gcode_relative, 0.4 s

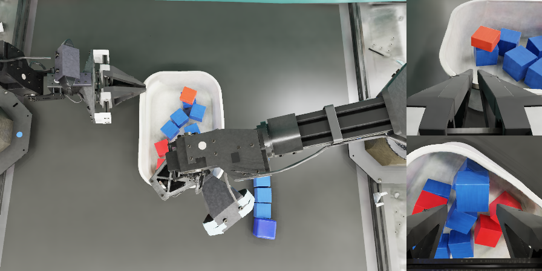R -79 0 90, 1 0 -100, -62 78 0, 43. L 97 118 75, 10 -97 -24, -99 -11 1, 0. Camera -137 -4 677, 21 -3 -98, 1 -100 4

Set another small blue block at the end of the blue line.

T1 G91 G1 X0.5 Y-0.1 Z-19.6 A0.0 B0.2 C0.0 S17.7
T2 G91 G1 X0.0 Y0.8 Z0.0
